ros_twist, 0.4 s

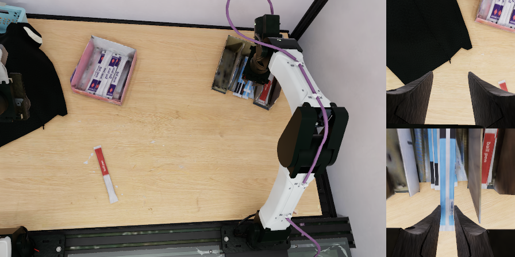R 468 -327 105, 38 -22 -90, -40 -92 5, 17. L 329 305 205, 75 -1 -66, -1 -100 0, 47. Camera 2 0 853, 37 -16 -92, -6 -99 15

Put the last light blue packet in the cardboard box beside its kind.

right_twist: {linear: {x: -0.001, y: 0.000, z: 0.000}, angular: {x: 0.01, y: 0.00, z: -0.01}}
right_gripper: {position: 0.001}
left_twist: {linear: {x: 0.000, y: 0.000, z: 0.000}, angular: {x: 0.00, y: 0.00, z: 0.00}}
left_gripper: {position: 0.048}
